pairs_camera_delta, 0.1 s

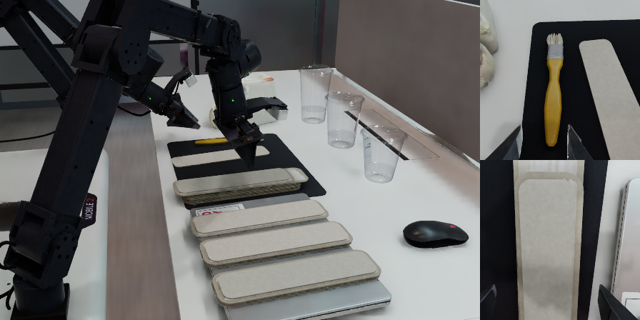R 7 -10 1005, 23 86 45, 29 38 -88, 80. L -111 -91 1237, 79 47 40, 22 40 -89, 36. Camera 475, 0 -92 -40

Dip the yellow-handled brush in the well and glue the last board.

R: position x=-2 y=+0 z=+3 rotation rx=+0.0 ry=+0.6 rz=-0.2 grip=-1 | L: position x=+2 y=-1 z=-1 rotation rx=+0.0 ry=+0.3 rz=-0.2 grip=-1
